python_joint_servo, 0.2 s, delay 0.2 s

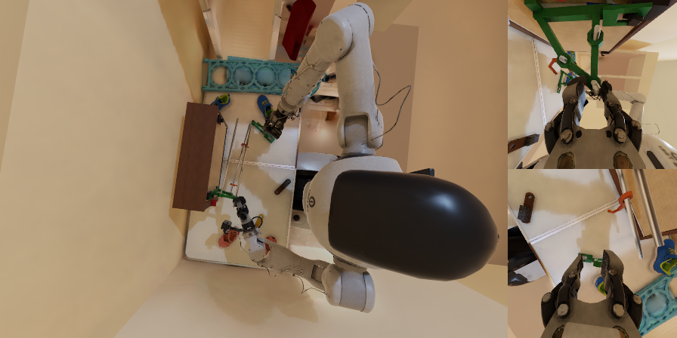R joints 61 -46 -119 -125 -23 2 -29, 278 -290 196, 37 54 -76, 89 -45 11, 34. L joints 92 -72 -79 -99 -18 -2 -49, 386 59 243, 49 -87 -3, 8 1 100, 25. Camera 323 -55 1189, 1 -4 -100, -99 -12 0
right.servo_j([1.063, -0.811, -2.078, -2.189, -0.410, 0.043, -0.499])
right.gripper.move(0.034)
left.servo_j([1.600, -1.262, -1.381, -1.727, -0.318, -0.042, -0.851])
left.gripper.move(0.025)

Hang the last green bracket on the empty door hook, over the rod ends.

right.servo_j([0.963, -0.669, -2.122, -2.043, -0.449, 0.021, -0.598])
right.gripper.move(0.035)
left.gripper.move(0.012)
